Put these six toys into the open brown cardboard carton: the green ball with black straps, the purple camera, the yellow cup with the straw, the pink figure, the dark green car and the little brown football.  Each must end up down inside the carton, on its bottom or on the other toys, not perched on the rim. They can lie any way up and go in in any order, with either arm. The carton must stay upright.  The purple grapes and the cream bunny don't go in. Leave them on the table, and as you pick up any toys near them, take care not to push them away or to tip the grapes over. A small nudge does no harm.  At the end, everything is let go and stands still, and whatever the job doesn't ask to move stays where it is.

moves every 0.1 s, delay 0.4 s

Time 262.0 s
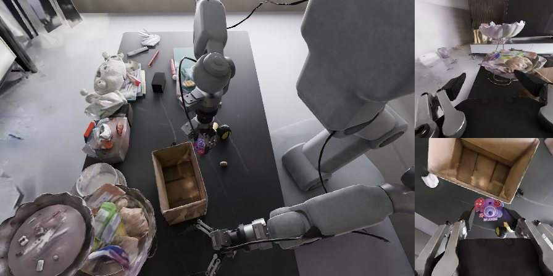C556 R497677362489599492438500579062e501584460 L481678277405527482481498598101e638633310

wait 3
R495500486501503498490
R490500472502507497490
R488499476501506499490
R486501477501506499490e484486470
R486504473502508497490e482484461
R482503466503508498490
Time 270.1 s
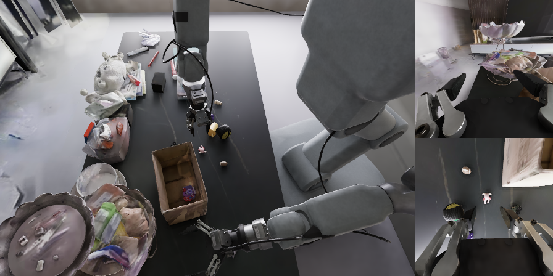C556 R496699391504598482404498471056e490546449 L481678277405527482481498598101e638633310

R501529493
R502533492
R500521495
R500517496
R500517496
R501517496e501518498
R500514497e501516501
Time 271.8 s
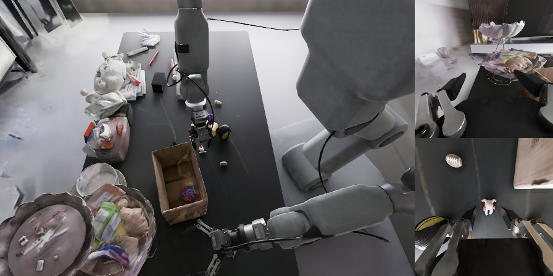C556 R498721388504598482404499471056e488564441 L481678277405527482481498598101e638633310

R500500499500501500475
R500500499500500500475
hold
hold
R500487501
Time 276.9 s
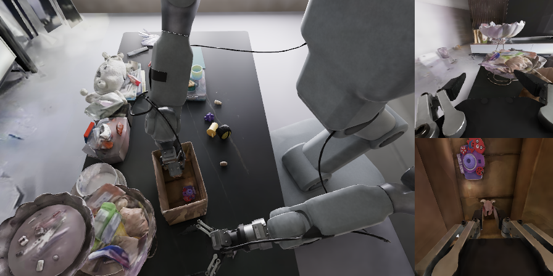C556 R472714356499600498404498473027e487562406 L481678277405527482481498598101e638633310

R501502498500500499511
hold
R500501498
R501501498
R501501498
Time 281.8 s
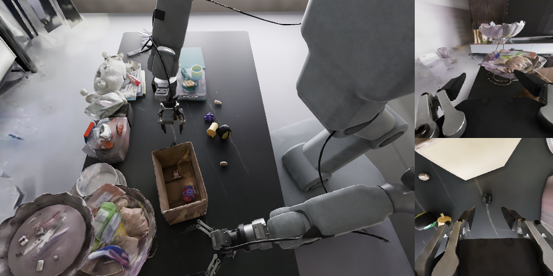C556 R468702393498598481400498501062e490548448 L481678277405527482481498598101e638633310

R501517497e501517497
R500514498e501515500
R500511498
R500509499
R500508498
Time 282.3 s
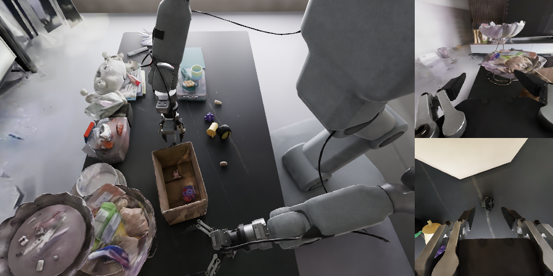C556 R467714391499598481400499499062e488558442 L481678277405527482481498598101e638633310

R501507498
R501507498
R501506498
R500504498500500500460
R500502499500500500460
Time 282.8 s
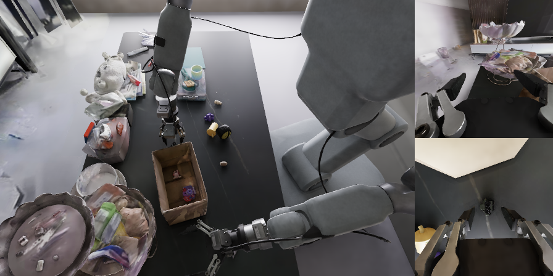C556 R467719391499598481400499499062e488563441 L481678277405527482481498598101e638633310

R500500498500500500460
R501500499500500500466
R501500499500500500466
R500500499500500500466
hold
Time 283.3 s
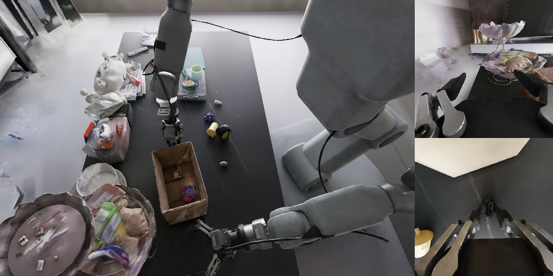C556 R467721390499598481400499499035e488565440 L481678277405527482481498598101e638633310

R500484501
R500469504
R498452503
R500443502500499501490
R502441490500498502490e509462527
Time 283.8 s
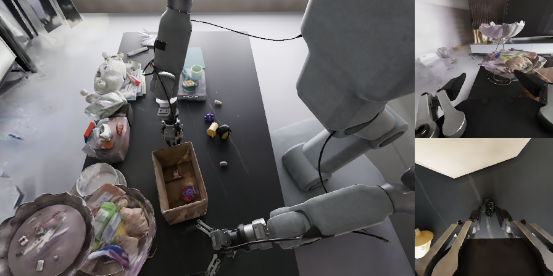C556 R468720390499598481400499499035e488563441 L481678277405527482481498598101e638633310

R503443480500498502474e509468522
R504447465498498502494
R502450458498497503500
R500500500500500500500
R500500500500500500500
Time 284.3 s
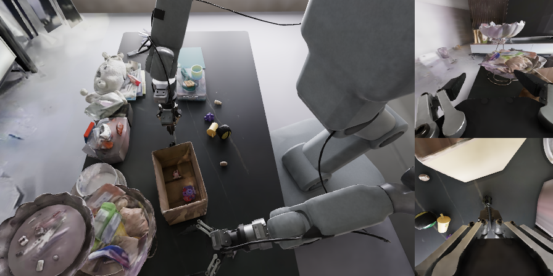C556 R467696390497598483400497499003e490547450 L481678277405527482481498598101e638633310

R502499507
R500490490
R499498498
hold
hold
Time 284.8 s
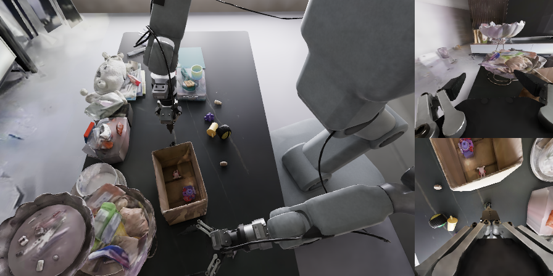C556 R468685383496598483400496498000e491541452 L481678277405527482481498598101e638633310

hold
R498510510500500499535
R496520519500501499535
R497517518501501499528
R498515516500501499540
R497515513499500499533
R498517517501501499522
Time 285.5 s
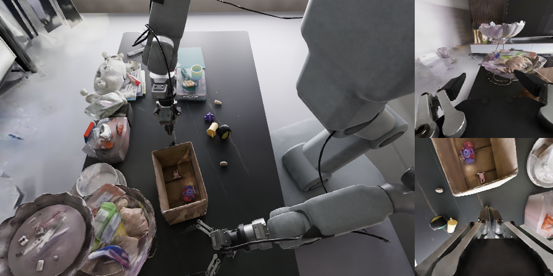C556 R467685382496598481400495497016e491541451 L481678277405527482481498598101e638633310

R498514514501501499506
R499508507
R499507507
R499506507
R499507508
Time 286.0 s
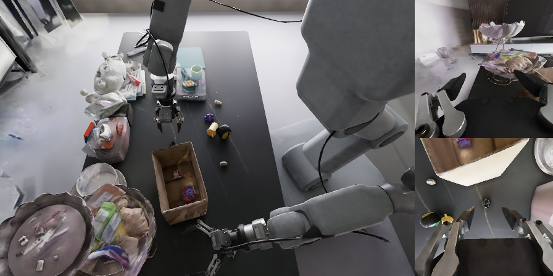C556 R466693389497598481400497498066e491545453 L481678277405527482481498598101e638633310

R500507507
R500507507
R499506507500500499500
R499505506
R500503504
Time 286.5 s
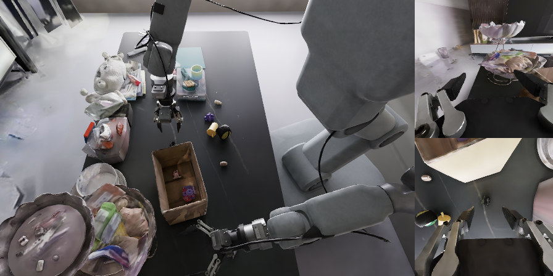C556 R465696392497598481400497498066e491547453 L481678277405527482481498598101e638633310

R501501502
hold
hold
hold
R501501500500506500500
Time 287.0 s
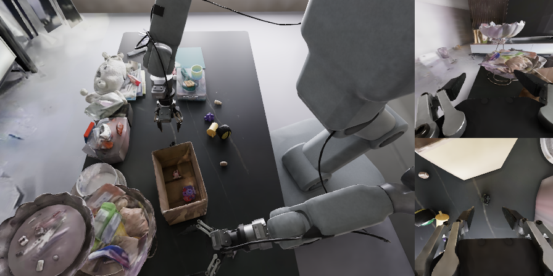C556 R465698394498598481400498498066e492548453 L481678277405527482481498598101e638633310

R501501500500511500500
R503501497500515499500
R503500495499517499500
R503500495499518500500
R504500497500519500500
R505500495500519500500
R504500495499518500500
R504500495499518500500
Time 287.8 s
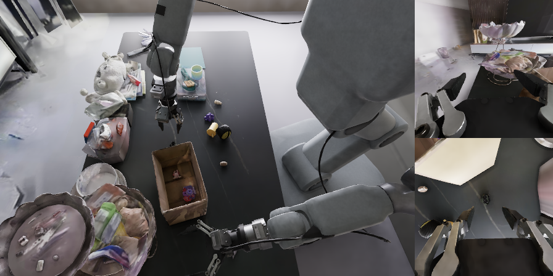C556 R465699394494598482403498523066e493550457 L481678277405527482481498598101e638633310

R504500496500519500500e500503501
R504500495499518499500e499502498
R504500496500517500500
R502500497500518500500
R505500494499518499500
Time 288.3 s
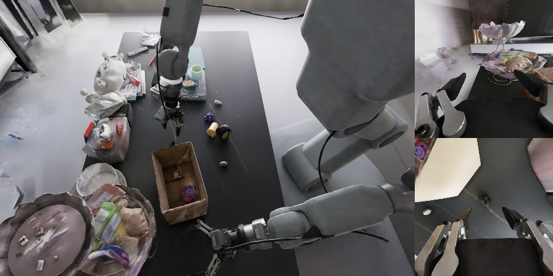C556 R466699393488598485417498556066e495554462 L481678277405527482481498598101e638633310

R502500496500519500500
R503500496500519500500
R503500495499518500500
R503500495499518500500
R503500496500519500500
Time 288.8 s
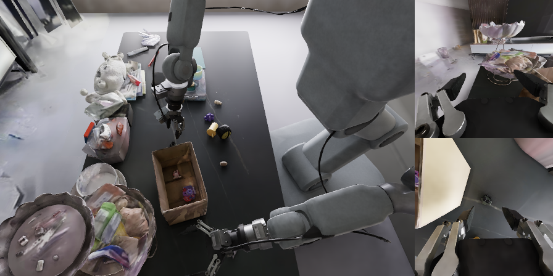C556 R467699393484598491441498581066e495557462 L481678277405527482481498598101e638633310

R504500495500518500500e502514501
R504500494499518500500e503515502
R504500495499519500500
R502500497500514500500
R502500496499509500500
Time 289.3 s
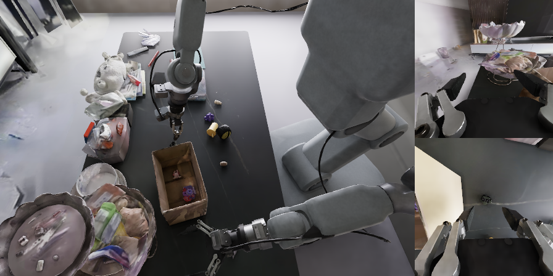C556 R467699392481598497473498596066e496561462 L481678277405527482481498598101e638633310

R501499497499504500500
R501500498
R500499499
hold
R497514499500499502500
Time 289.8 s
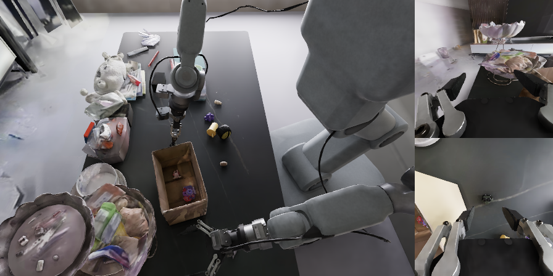C556 R468700391480598501498499600066e496566461 L481678277405527482481498598101e638633310

R494529500500498505500
R496535502501497505500
R499524504501498503500
R497518501e502514496
R495517500
R496517499
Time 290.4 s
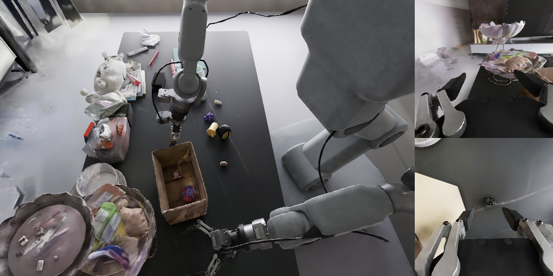C556 R467706390476597500496500600066e496570459 L481678277405527482481498598101e638633310

R496513499
R496511499
R497509499
R498507499
R498507499
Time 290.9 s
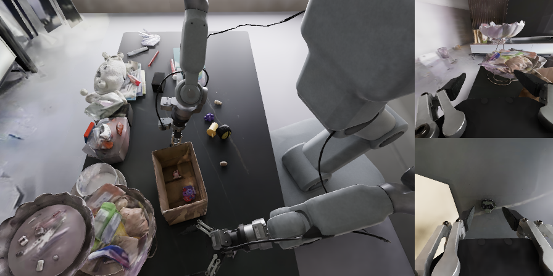C556 R465716391474597500495499600066e496576456 L481678277405527482481498598101e638633310

R498507498
R498506499
R499504498500500500460
R499502498500500500460
R499501498500500500460
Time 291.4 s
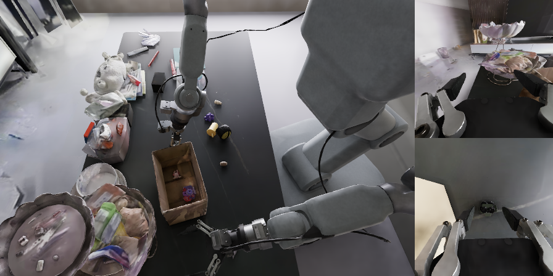C556 R464720391474597500495499600066e496578454 L481678277405527482481498598101e638633310

R499500499500500500463
R500500499500500500463
R501500499500500500463
hold
R503485499
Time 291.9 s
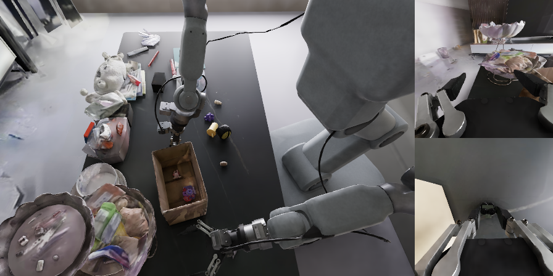C556 R463721391474597500495498600038e496579453 L481678277405527482481498598101e638633310

R506469499
R505451498
R505441497
R504438488498497501490e509477528
R504439481498495502490e509483522
R502445469498494503490
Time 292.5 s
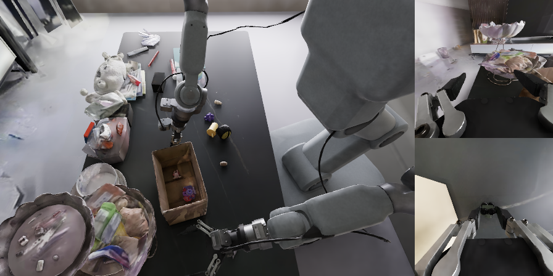C556 R465714392474597501496497600038e496575456 L481678277405527482481498598101e638633310

R499450459498492503490
R497461456498492504490
R494469460499493504490e491500484
R497484477500496502490e496503491
R498494491
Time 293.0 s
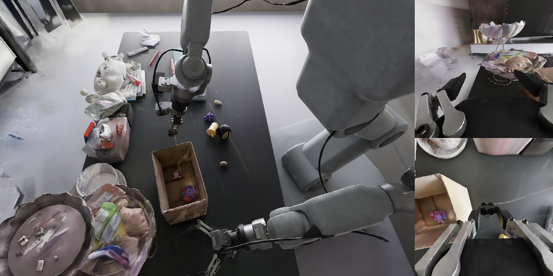C556 R467686385472596499489498599038e498565465 L481678277405527482481498598101e638633310

hold
hold
hold
R509501491501499496490
R517502480501497491490
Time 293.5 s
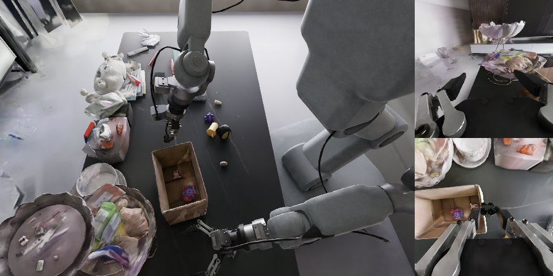C556 R466675371469595495481499598038e495564459 L481678277405527482481498598101e638633310

R520503470501496490490
R518506471502497490490
R518508472502497489490e494518473
R513518478502498491490e498526478
R511527482502499493490
R512530487502499493490
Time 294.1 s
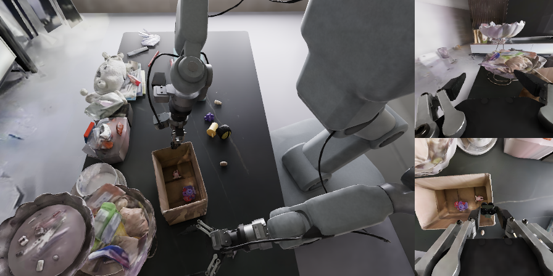C556 R474677364481598497478499597038e492565452 L481678277405527482481498598101e638633310

R505532493501499495490
R500535499e508529493
R500538503501500498490e510531495
R504536500
R500530498
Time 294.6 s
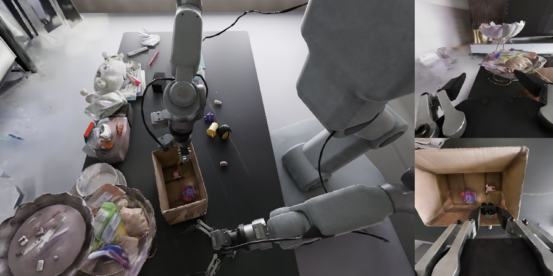C556 R481688354496600500473499596038e491575440 L481678277405527482481498598101e638633310

R500525500
R500521501
R500517501
R500509500e504509498
R501508500e504508498
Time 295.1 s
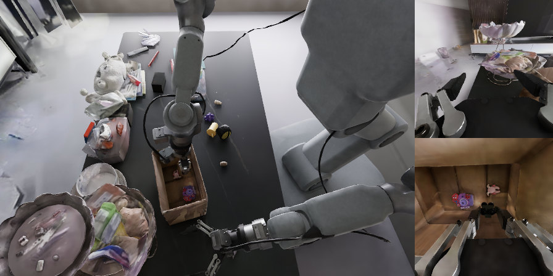C556 R481705354498600500473499596038e494586437 L481678277405527482481498598101e638633310

R501508498
R500508499
R501507499
R501508500
R501508499
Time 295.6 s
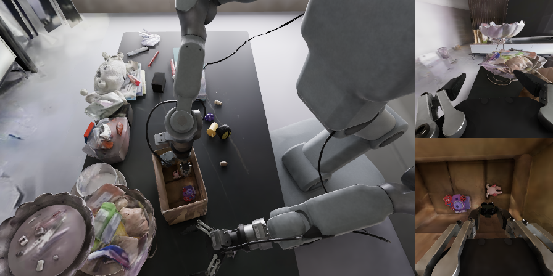C556 R481711355498600501473499596038e495590435 L481678277405527482481498598101e638633310

R501505499
R501503499500500500514
R501502499500500500514
R501501499500499499511
hold
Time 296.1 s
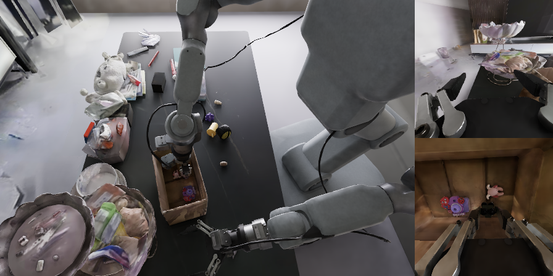C556 R481715354498600500473499596038e496592434 L481678277405527482481498598101e638633310

hold
hold
R500487499
R500474499
R498458499500500501500
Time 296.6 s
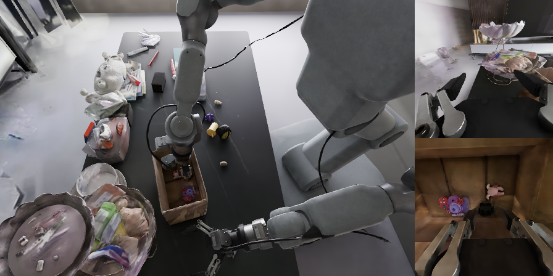C556 R481716354499600501473499596050e496592434 L481678277405527482481498598101e638633310

R498448497
R498444496498500502500e498485519
R498444496498500503500e500488519
R510448500498501502500
R518451502498501503500
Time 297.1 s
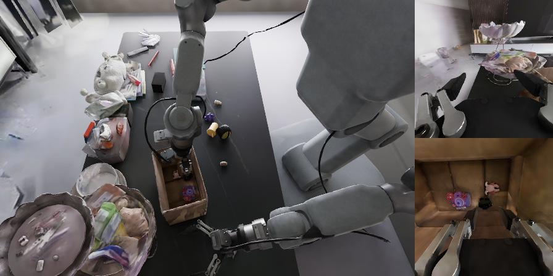C556 R482704355499600502473498596050e495587437 L481678277405527482481498598101e638633310

R527473507499500503500
R533493509498500503500
R534503512499500502500
R535510513500500502500
R533514511500501502500
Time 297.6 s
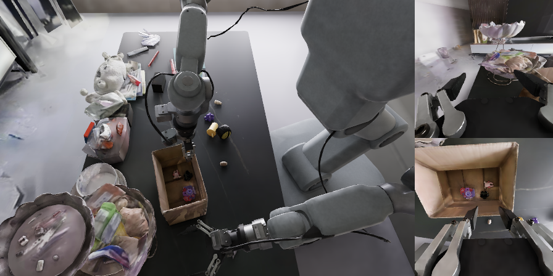C556 R485680356494600500476498597050e494580446 L481678277405527482481498598101e638633310

R534517513500501501500
R531518513500500502495e503505503
R532520513500500502495e503506501
R531519512500500502500
R530519510500501501500
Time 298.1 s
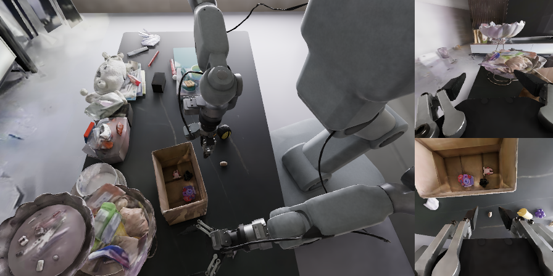C556 R500683361488599498478499598050e497583452 L481678277405527482481498598101e638633310

R527517509500500501500
R522515507
R518512506500500500500
R513509504e499502496
R509505503e496497495
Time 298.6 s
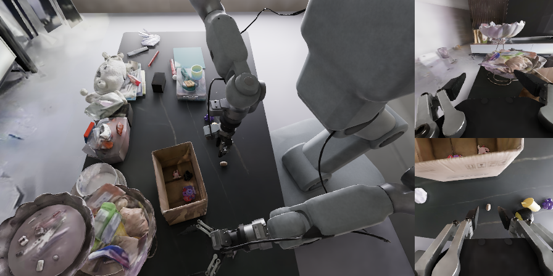C556 R514692367484599498481499598046e499588452 L481678277405527482481498598101e638633310

R506504502500500501500
R504504502
R507504502
R507504503
R507505502500500501500
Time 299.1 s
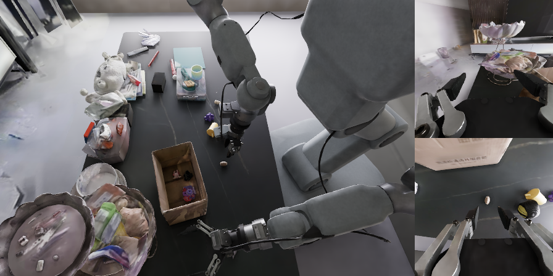C556 R521697369483599498481499598046e500590451 L481678277405527482481498598101e638633310

R507505503e497499494
R507504503e495496493
hold
hold
hold
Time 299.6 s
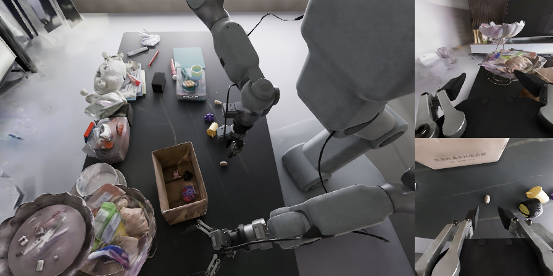C556 R523699370481598498482499598046e501591450 L481678277405527482481498598101e638633310

hold
R495514498
R491528498
R489534502
R493525503
R495520502
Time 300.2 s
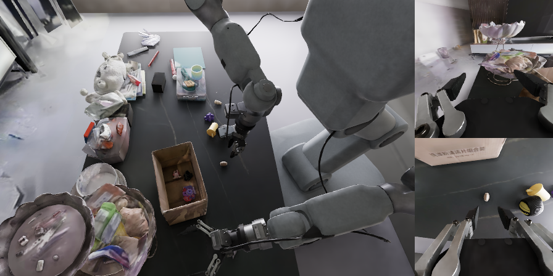C556 R524700370481598498481499598046e500591449 L481678277405527482481498598101e638633310

R497519501
R497518502e507511501
R498515502e507510502
R499512501
R498510500
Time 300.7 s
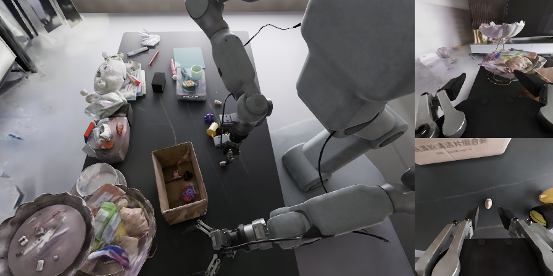C556 R520712369481598497482499598046e501595447 L481678277405527482481498598101e638633310

R498508499
R498508500
R499508500
R499507500
R500504500500500500460
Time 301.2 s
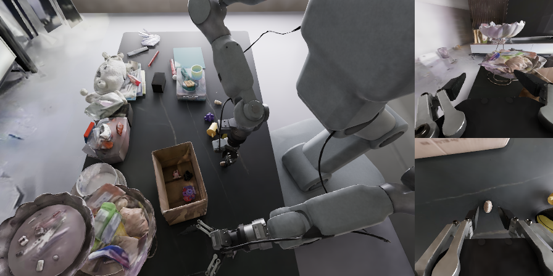C556 R519718370481598498481498598046e503598446 L481678277405527482481498598101e638633310

R500503500500500500460
R501502500500500500466
R500501500500500500482
R500501501500500500482
R501501501500500500482
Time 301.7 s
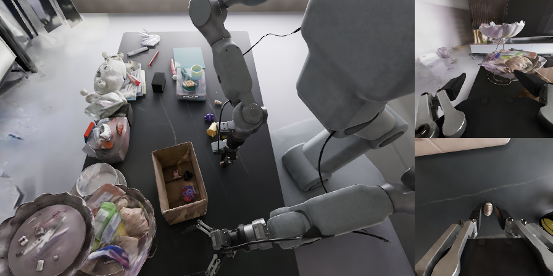C556 R519721370481598498482498598027e504599446 L481678277405527482481498598101e638633310

R502489501
R504476501
R498461497
R492452493
R482452486498499501490e493483509
R476455482e493484505
R471458481499500502490
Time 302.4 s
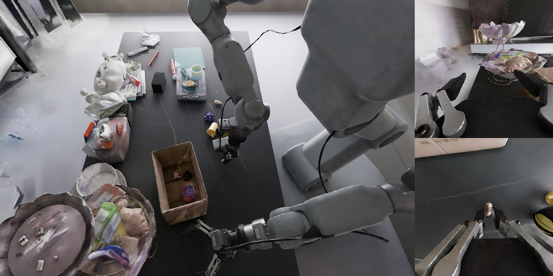C556 R520715370482598499481498598019e503597447 L481678277405527482481498598101e638633310

R467458479499500503490
R467459479
R467459479499499503490
R470465482499499503490
R475470485
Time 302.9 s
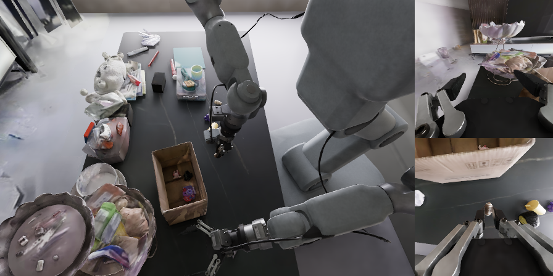C556 R510694364481598498481498598019e498588449 L481678277405527482481498598101e638633310

R484483492e493485495
R492493496e495490497
hold
hold
hold
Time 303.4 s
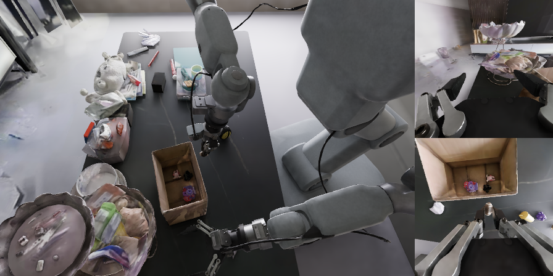C556 R497677356478598497479499598019e494580446 L481678277405527482481498598101e638633310

hold
R488500495499499502490
R477500489499499503490
R469501486500499504490
R466501483499498504490
R467501485499498504490e495492488
R467506487499499504490e495495487
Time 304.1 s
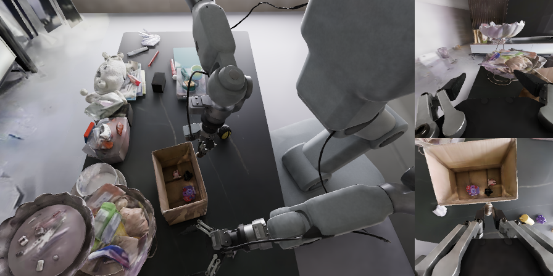C556 R494676354477597496479499598019e493578445 L481678277405527482481498598101e638633310

R468511486500499504490
R471513489500499504490
R479521492500499503490
R486532496500499502490
R492533499
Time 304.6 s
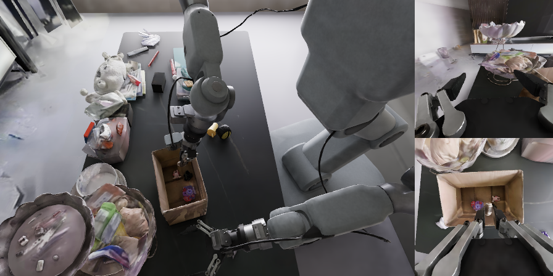C556 R478678346471595493475500597019e491576439 L481678277405527482481498598101e638633310

R496534502501500501490e507522495
R498536502e509525495
R504537502
R501533502
R500529502
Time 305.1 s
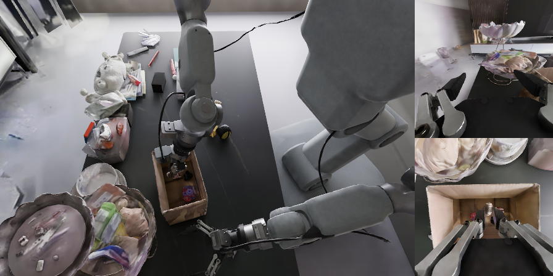C556 R469690341466594491473499596019e491581433 L481678277405527482481498598101e638633310

R500526503
R501521503e507515498
R501517502e507513500
R502514501
R500510500
